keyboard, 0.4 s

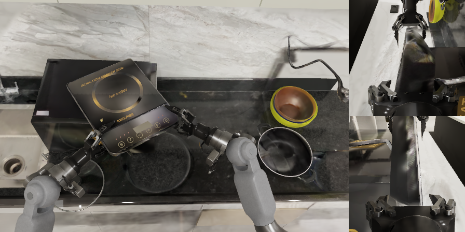R 19 971 618, -87 0 50, 0 -100 0, 86. L -152 970 547, 66 -1 75, 0 100 1, 87. Camera 1250, 4 85 53, 100 -5 0

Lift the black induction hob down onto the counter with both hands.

R> a4 f1 w3 x40 L> a1 f1 w5 e1 x40
